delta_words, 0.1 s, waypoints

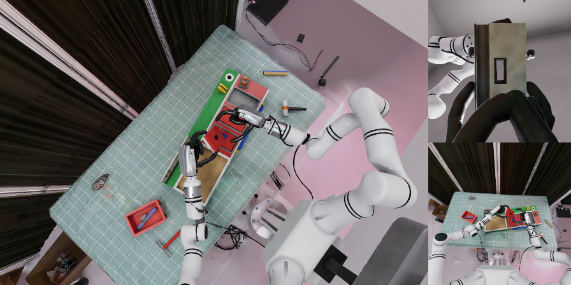R 33 877 178, -81 1 -58, -56 -30 78, 84, tips -29 76 138, -43 146 153, -31 77 82, -45 76 74, -65 69 67. L -22 858 132, 83 -17 53, -56 -29 78, 63, tips 24 85 130, 45 137 147, 39 79 96, 49 70 65, 58 73 48. Camera 1123, -1 99 15, 100 1 0

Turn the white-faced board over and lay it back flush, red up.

R left 12 down 1 near 7 tipaway 0 open 5t500501499i500499500l500500500 L up 1 tipaway 0 close 46t500500500i500500500r500500500
